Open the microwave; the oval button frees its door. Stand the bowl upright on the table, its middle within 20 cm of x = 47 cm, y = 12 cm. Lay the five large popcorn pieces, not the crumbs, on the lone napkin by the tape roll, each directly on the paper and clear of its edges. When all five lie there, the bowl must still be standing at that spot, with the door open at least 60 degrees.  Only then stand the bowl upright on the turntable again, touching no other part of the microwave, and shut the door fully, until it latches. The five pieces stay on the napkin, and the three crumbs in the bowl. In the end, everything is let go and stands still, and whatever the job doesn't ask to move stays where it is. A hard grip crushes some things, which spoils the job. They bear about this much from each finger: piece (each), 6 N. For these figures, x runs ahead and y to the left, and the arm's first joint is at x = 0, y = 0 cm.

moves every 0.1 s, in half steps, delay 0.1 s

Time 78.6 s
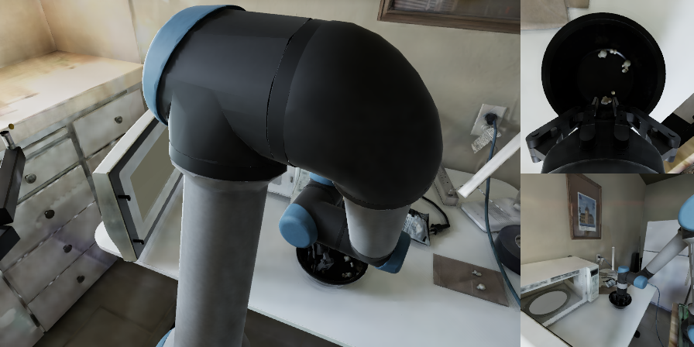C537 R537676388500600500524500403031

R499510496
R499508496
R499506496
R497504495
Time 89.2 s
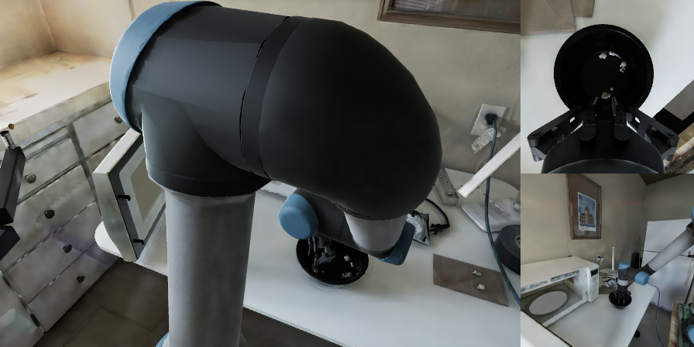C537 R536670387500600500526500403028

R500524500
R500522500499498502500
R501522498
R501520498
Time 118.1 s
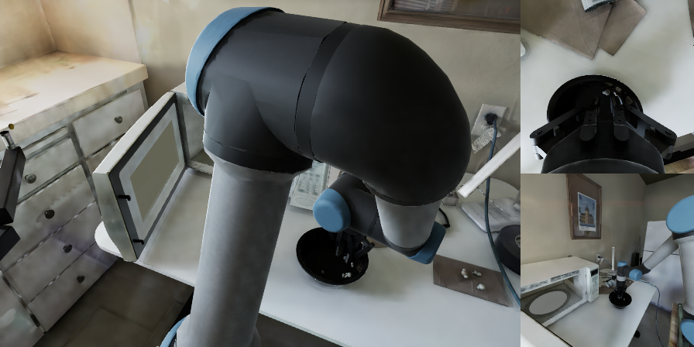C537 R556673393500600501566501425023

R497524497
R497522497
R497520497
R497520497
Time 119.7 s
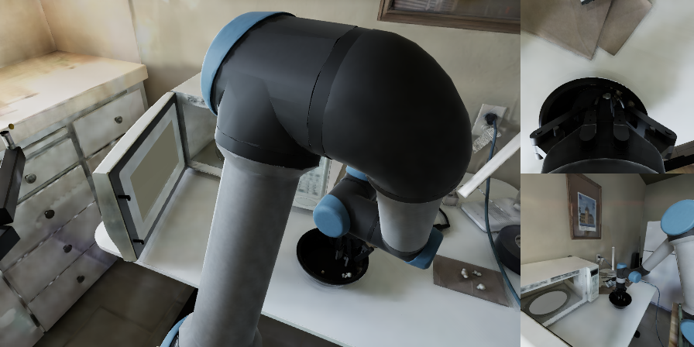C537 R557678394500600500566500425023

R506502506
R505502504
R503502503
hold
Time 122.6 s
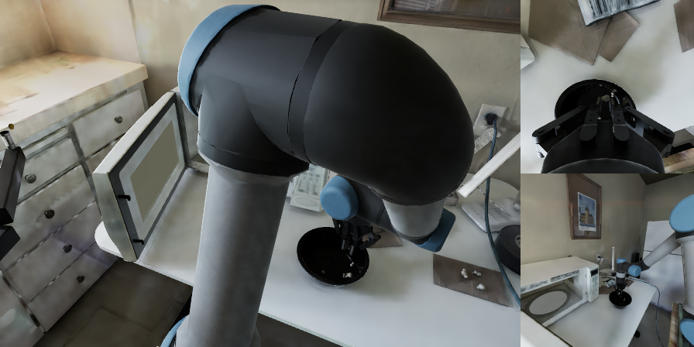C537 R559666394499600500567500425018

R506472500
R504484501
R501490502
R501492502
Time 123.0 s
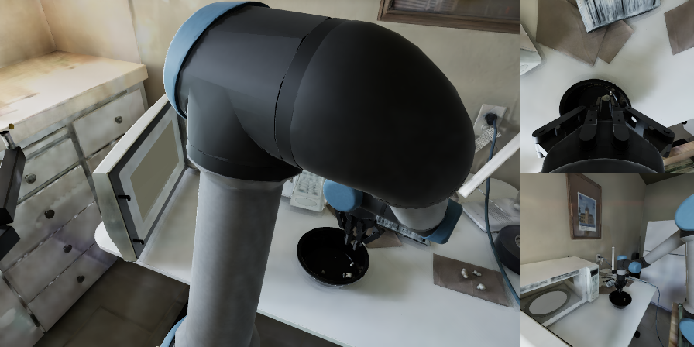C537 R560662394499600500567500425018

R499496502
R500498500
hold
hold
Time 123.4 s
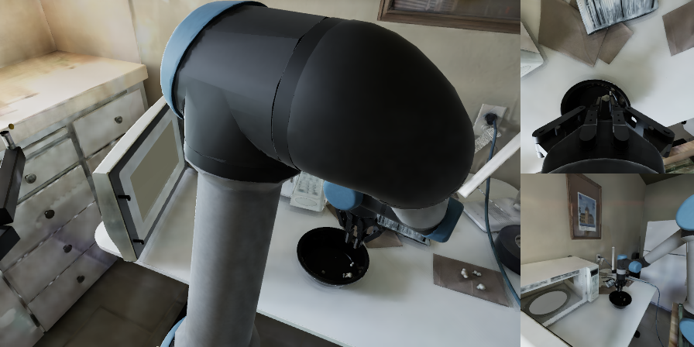C537 R560661394500600500567500425018

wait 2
R536508507498510499500
R629524516498540499500
R752550518498578499500
R734548515500574500500
R812574493500598500500
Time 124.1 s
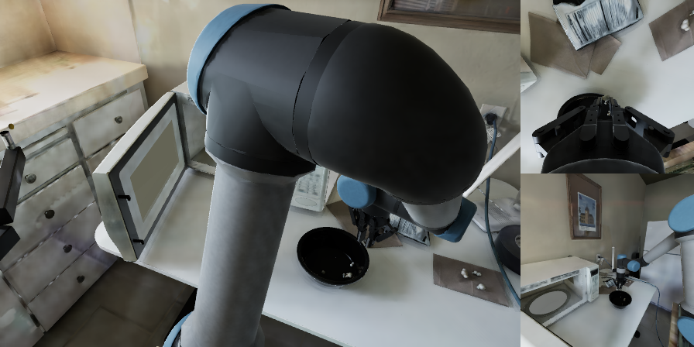C537 R573663396500600500556500417018

R739562485500574500500
R771578462500584500500
R702562463499562502500
R682560459499556502500
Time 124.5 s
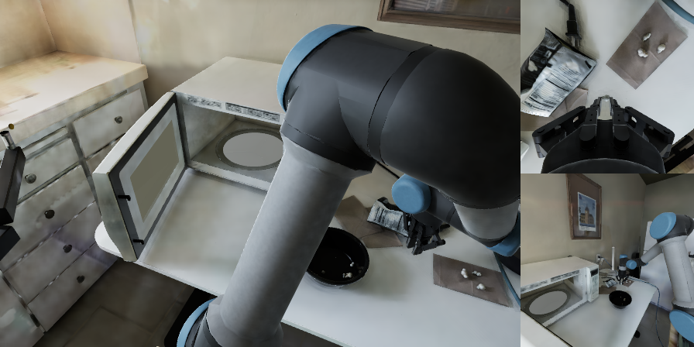C537 R606670395500600500524500403018

R623544468499538502500
R578532478499526502500
R542520486499514502500
R519514493499508502500
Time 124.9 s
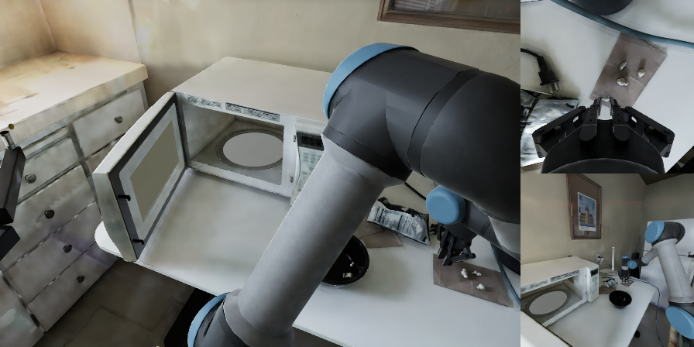C537 R623675391500600500506500400018

R507510496
R502508499
R501508498
R500506500
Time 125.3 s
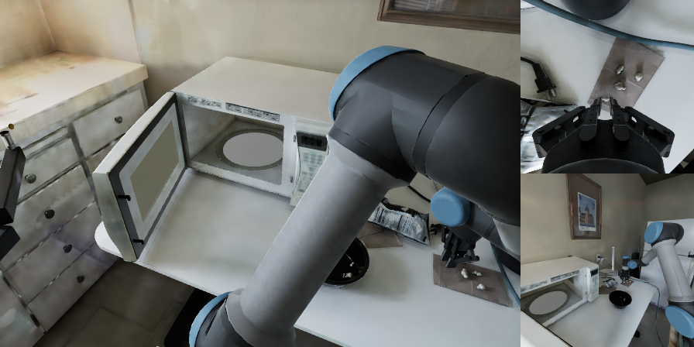C537 R625676391500600500504500400018

hold
hold
hold
hold
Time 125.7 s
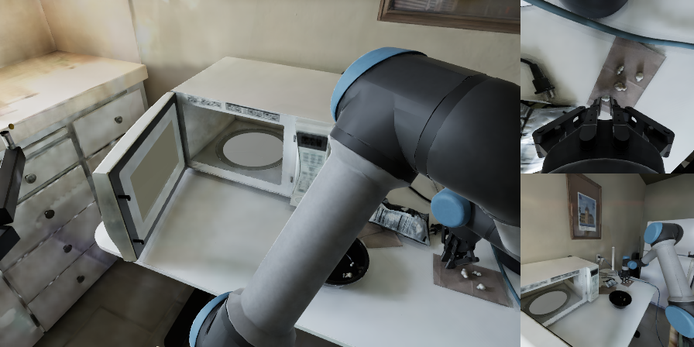C537 R625677391499600500503500400018

hold
R498498499501500498519
R498498499501500498519
R498498499501500498519
R500496500500500500519
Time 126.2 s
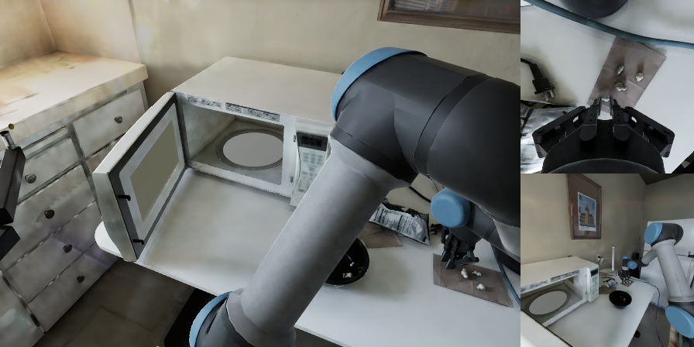C537 R625677391500600500503500400018

R500496500500500500509
R500496500
R500496500
hold
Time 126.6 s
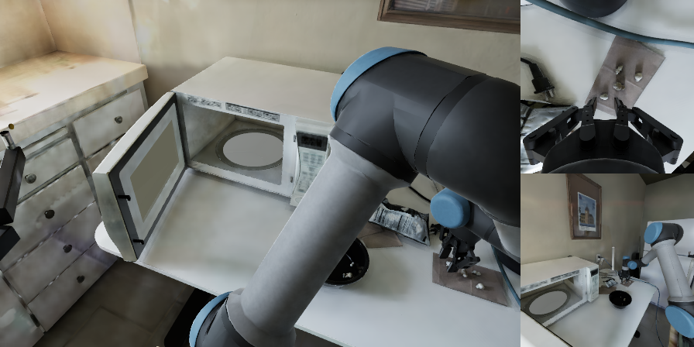C537 R624677391500600500503500400037

hold
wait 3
R501476502
R501452502
R481430500
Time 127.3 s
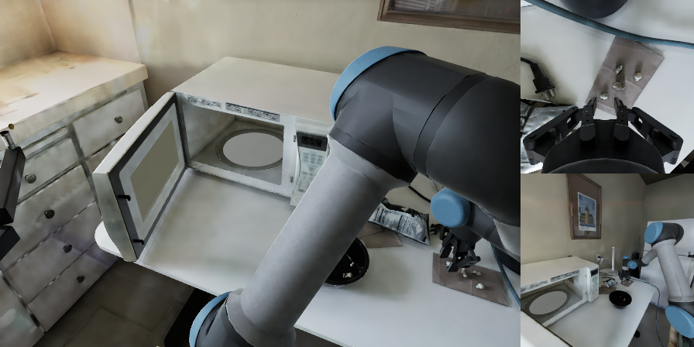C537 R624676391500600500503500400037

R463414499
R463430497
R470452497
R480474498
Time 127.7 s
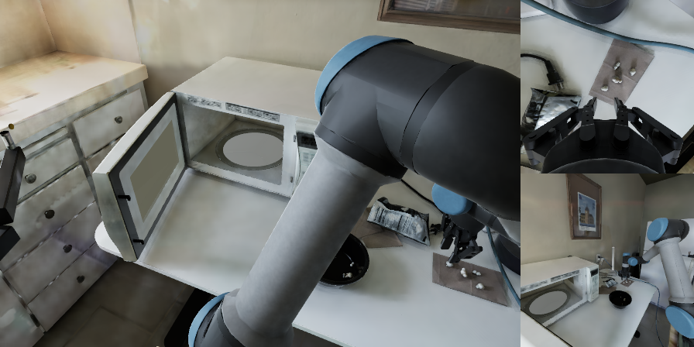C537 R622667391500600500503500400037

R488488498
R492496500
R496500499
hold
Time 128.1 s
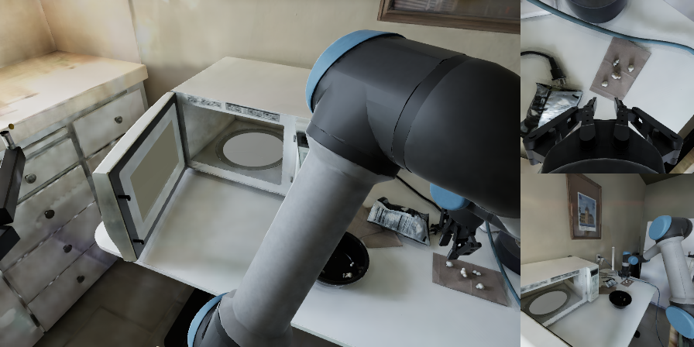C537 R620664390500600500503500400037

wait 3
R471500506
R390496517494502500500
R285492518488504498500
R299490516488504498500
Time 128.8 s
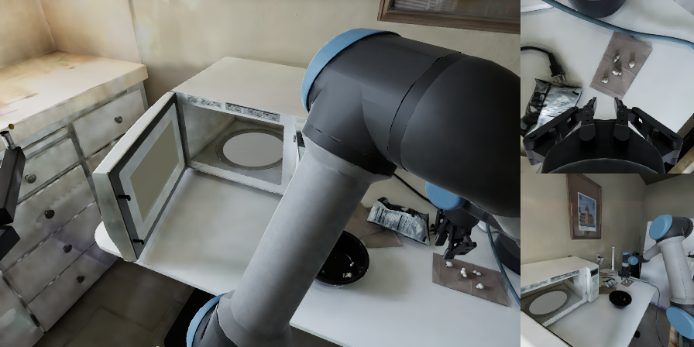C537 R615665391499600499503499400037

R226490500485506495500
R291492493489504496500
R246496470487506494500
R239498450487506494500
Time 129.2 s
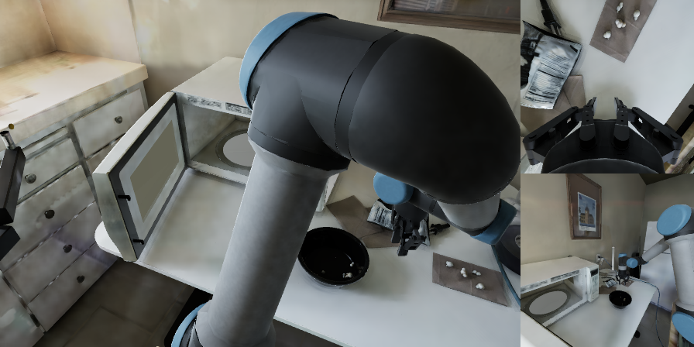C537 R586664392500600493501493400037

R291500453489504495500
R326500453491504495500
R391500467495502496500
R436500478
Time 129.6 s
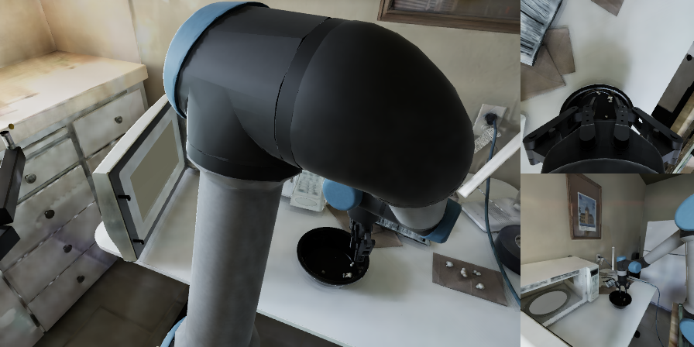C537 R560664387502599488499488401037

R466500488
R485500495
R494500498
hold
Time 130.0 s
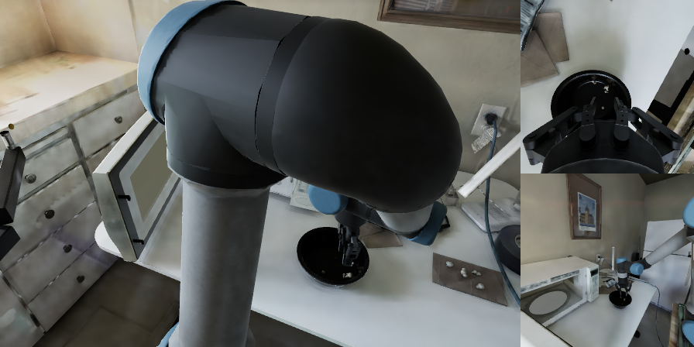C537 R554664385503599487498487401037

hold
hold
hold
R500498500500500500484
R500498500500500500484
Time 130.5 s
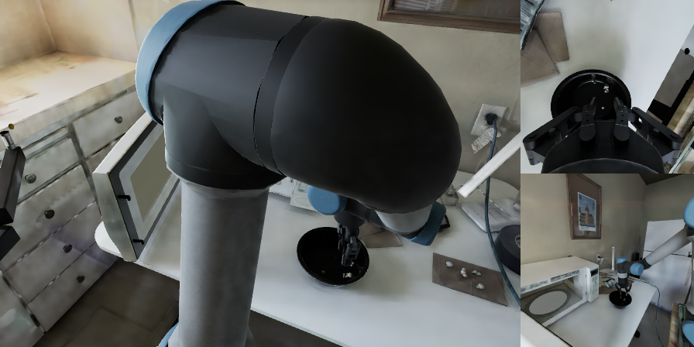C537 R554664385503599488498488401037

R500500500500500500484
hold
R500500500500500500493
hold
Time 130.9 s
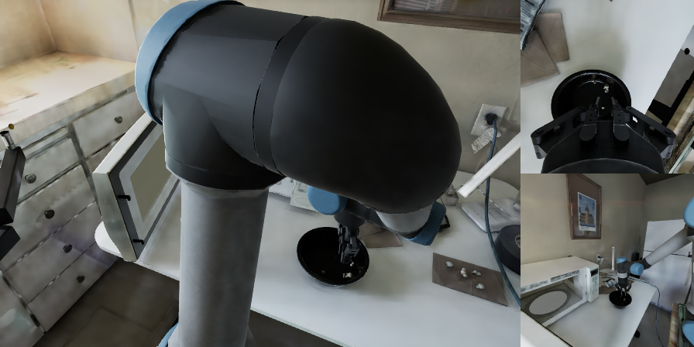C537 R554664385503599488498488401021

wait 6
R501512498
R503524497
R504532495
R504540495
R504540493
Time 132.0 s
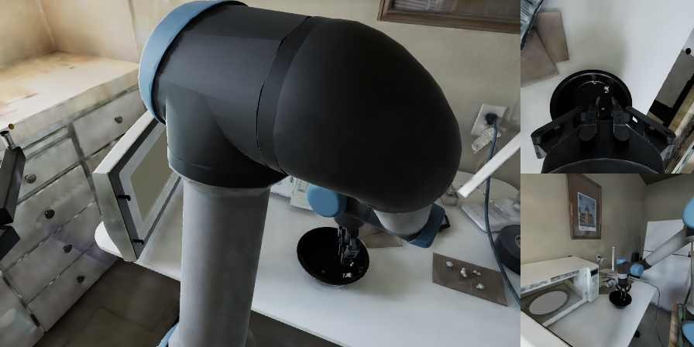C537 R554665385503599488498488401020

R504538493
R504536493
R504534493
R504532493
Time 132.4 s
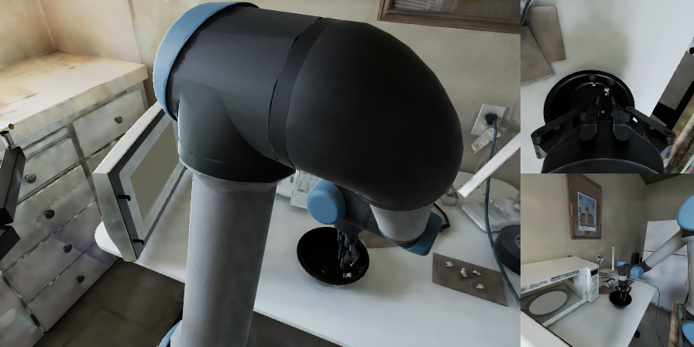C537 R554669384503599488498488401020

R504530495
R504528495
R502526494
R502524494
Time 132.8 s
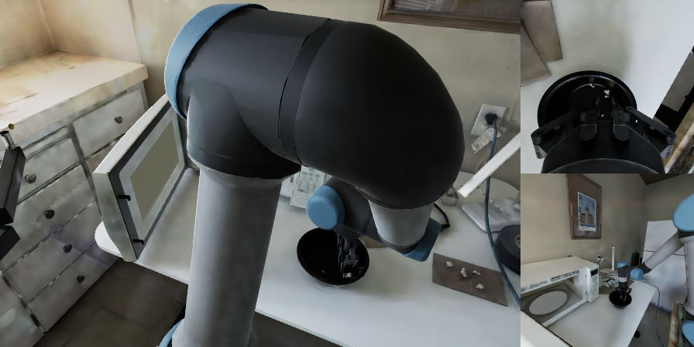C537 R554672384503599488498488401020

R502522494
R502520494
R504518495
R504518495
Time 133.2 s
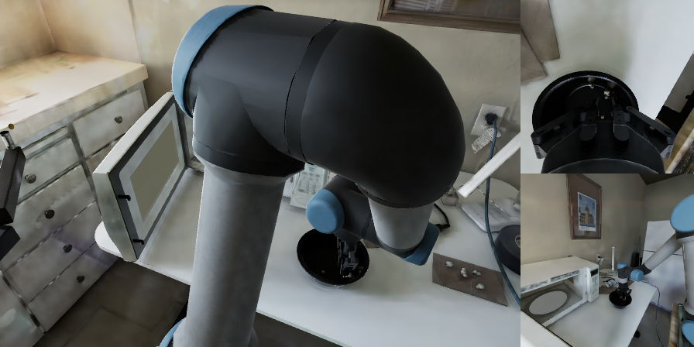C537 R554674384503599488498488401020

R504516495
R502516494
R501514496
R501514496
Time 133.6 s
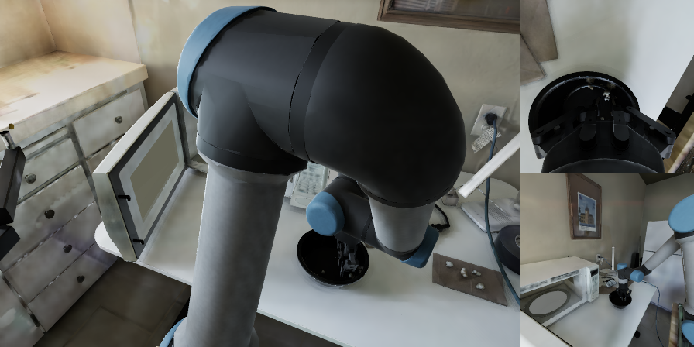C537 R555676383503599488498488401020

R501514496
R503512497
R505510497
R507508498
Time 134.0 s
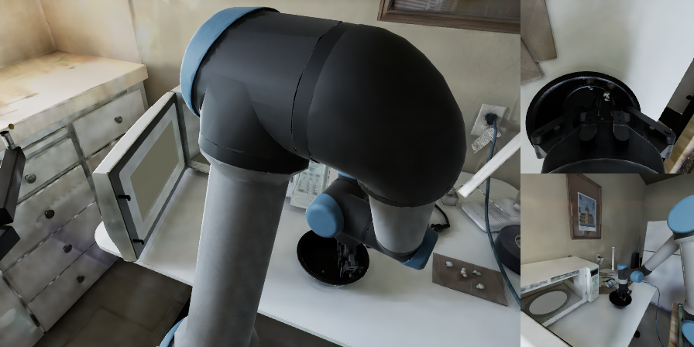C537 R555676383503599488498488401020

R509506499
R511504499
R511504499
R511504499
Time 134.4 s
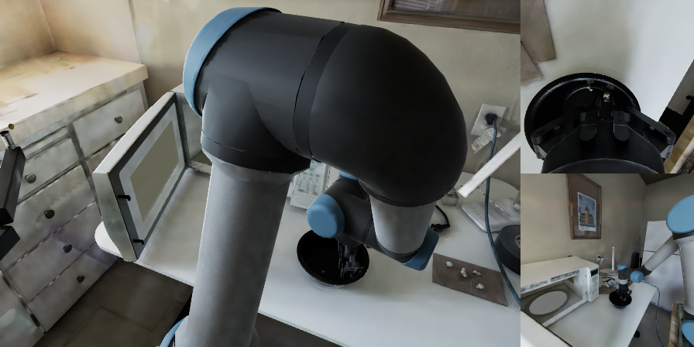C537 R555677383503599488498488401020

R508504500
R506504500
R504504499
R504504499
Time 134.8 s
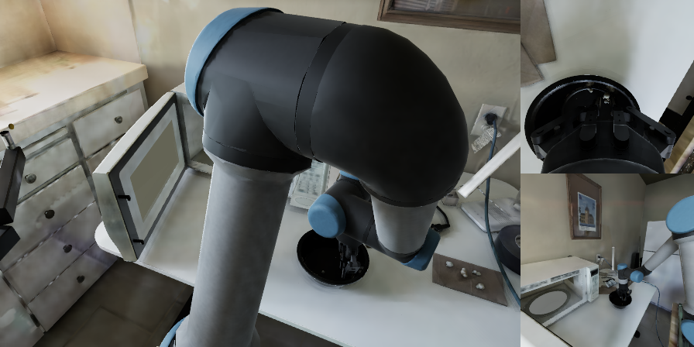C537 R556677383503599488498488401020

R504504499
hold
hold
hold
hold
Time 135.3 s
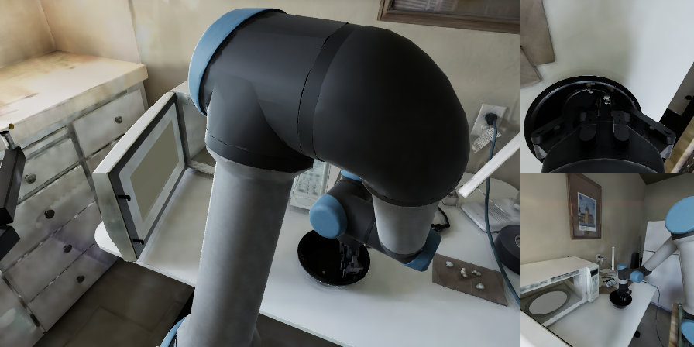C537 R556677383503599488498488401020

hold
hold
R498498501500500500495
R498498501500500500495
R498498501500500500495
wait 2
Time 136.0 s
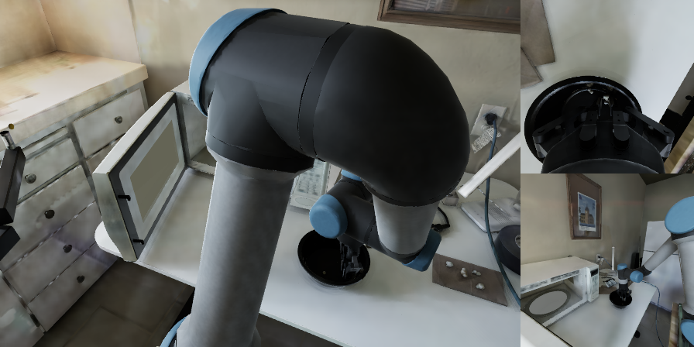C537 R556678383503599488498488401016

hold
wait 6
R501476502
R500452506
R513430504
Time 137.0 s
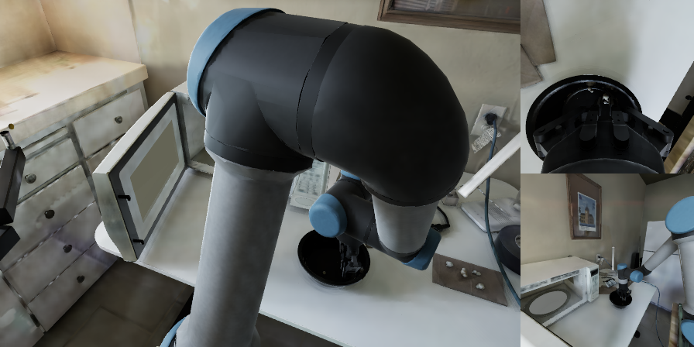C537 R556677383503599488498488401016

R526416504
R537408501
R546404499
R539426497
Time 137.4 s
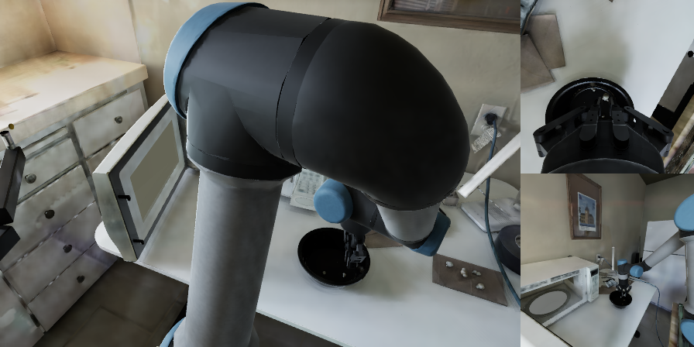C537 R558669384503599488498488401016

R528450498
R518472497
R511486497
R507494498
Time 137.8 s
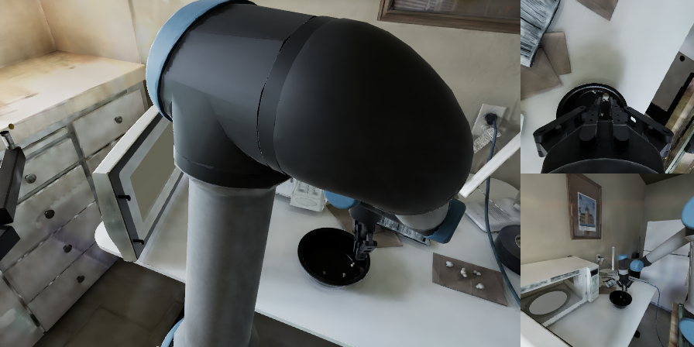C537 R562660384503599488498488401016

R505498497
hold
hold
hold
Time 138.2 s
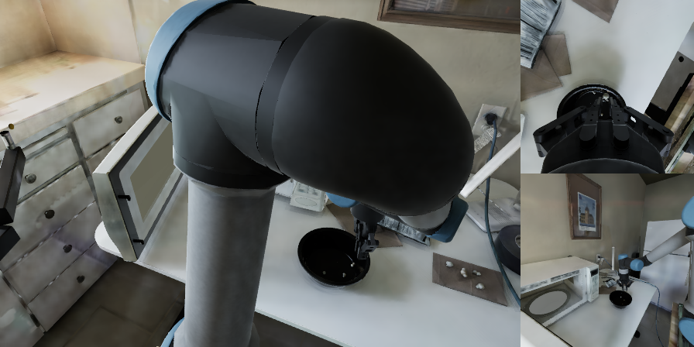C537 R563659384503599488498488401016

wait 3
R531506507500508500500
R615524521500530500500
R724554527500560500500
R709552522500556500500
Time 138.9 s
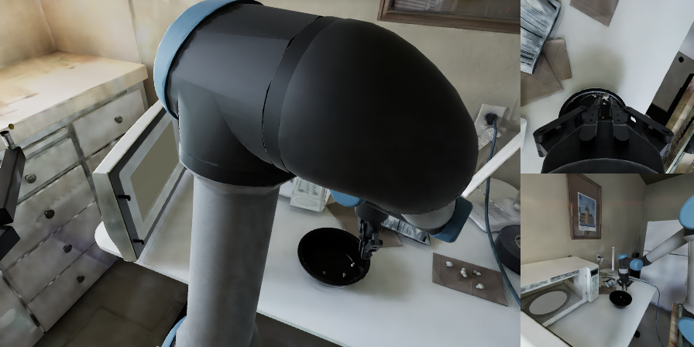C537 R568660385503599488494488401016

R779580506500574500500
R714566497500556500500
R743584478500564500500
R712582469499556502500
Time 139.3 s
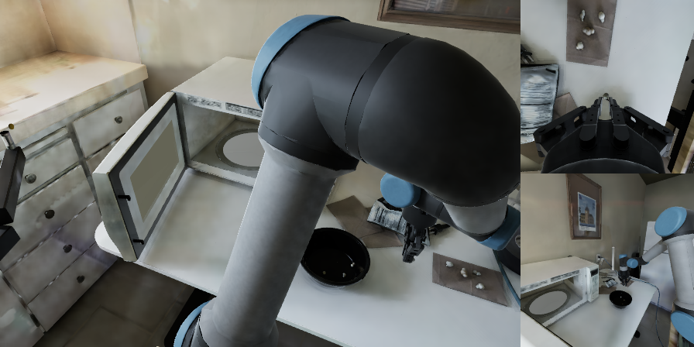C537 R597667387500599487468488406016

R661566472499542502500
R605548478499528502500
R556530488499516502500
R525518493499508502500
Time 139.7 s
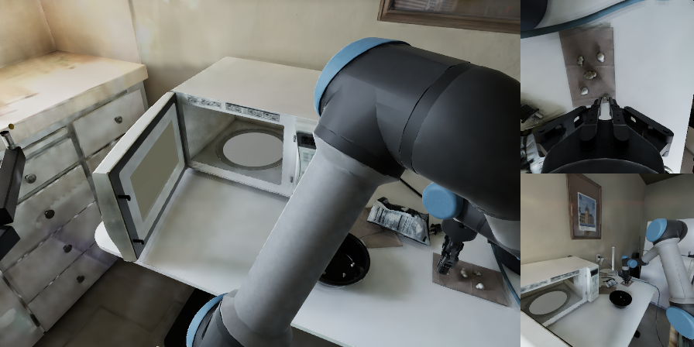C537 R618674384497599488451488414016

R509512497
R502508499
R500506500
R498504501
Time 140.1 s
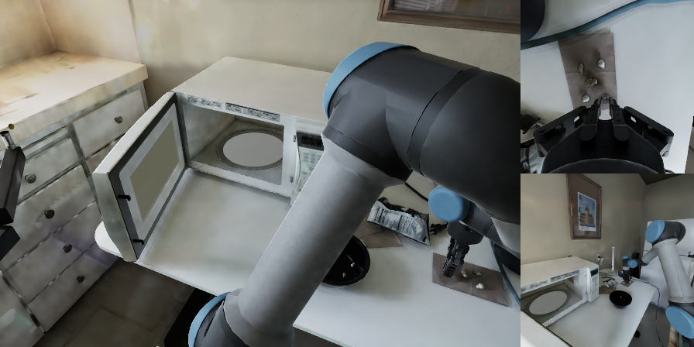C537 R621676383497599487449488415016

hold
hold
hold
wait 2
R500498500501500498519
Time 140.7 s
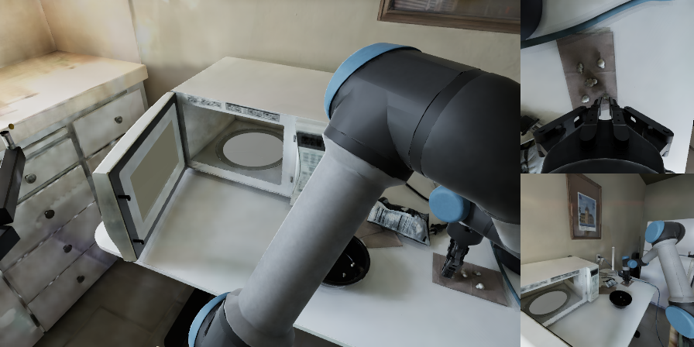C537 R620676383496599487449487415016

R500498500501500498519
R500498500500500500519
R500498500500500500519
R500498500500500500509
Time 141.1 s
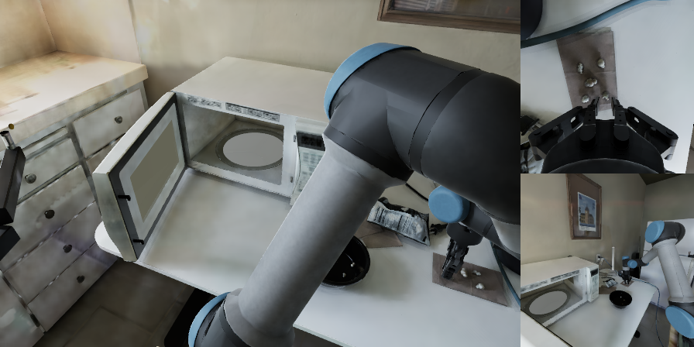C537 R620677383496599487449487415030

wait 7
R501476502
R502452507
R482430505
R464414502
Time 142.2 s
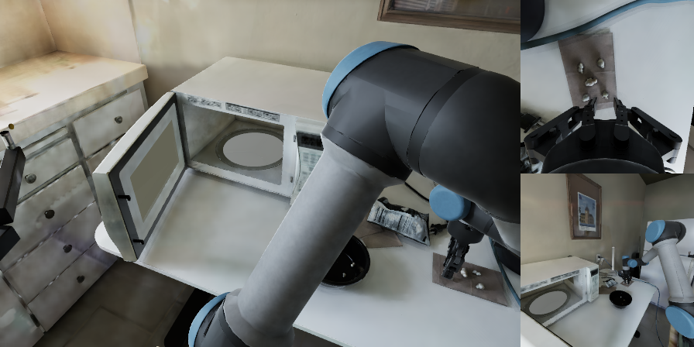C537 R620674383496599487449487415035

R446406498
R433404494
R443426495
R459450496
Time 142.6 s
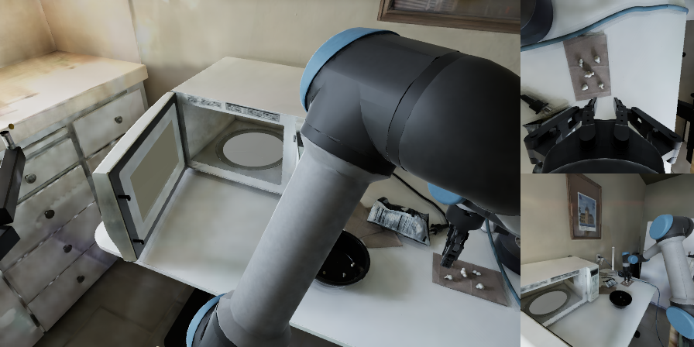C537 R615663383497599487449487415035

R476474497
R486488498
R492496500
R496500499
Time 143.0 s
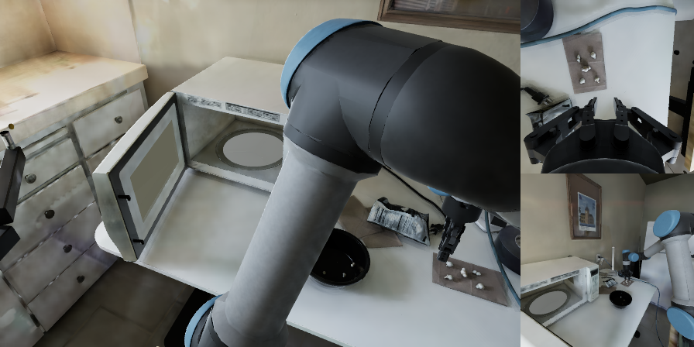C537 R611658383497599487449488415035

hold
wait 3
R495502503
R478506510502502494500
R452512521504504489500
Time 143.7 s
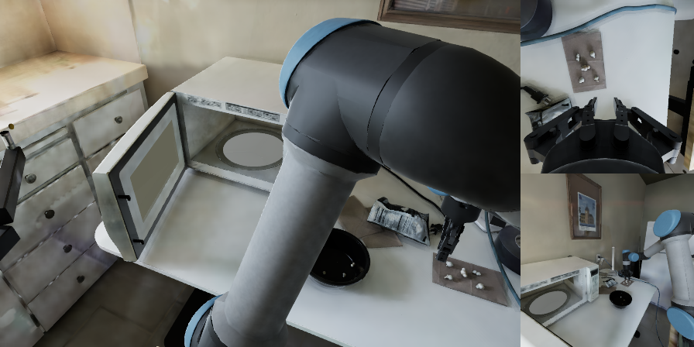C537 R611658383496599488449487415035

R422516530506506481500
R388520539508510473500
R356522542514514467500
R327520539520516462500
